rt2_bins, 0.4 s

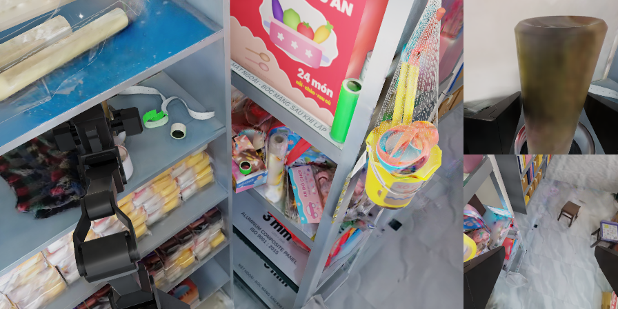R 357 -315 622, 74 -3 -67, -5 -100 -1, 86. L 302 602 458, 70 69 -20, 70 -71 0, 52. Camera -193 -1 1209, 55 28 -79, 45 -89 0

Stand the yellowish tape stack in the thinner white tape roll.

0 128 128 128 128 128 128 0 131 131 123 119 137 128 132
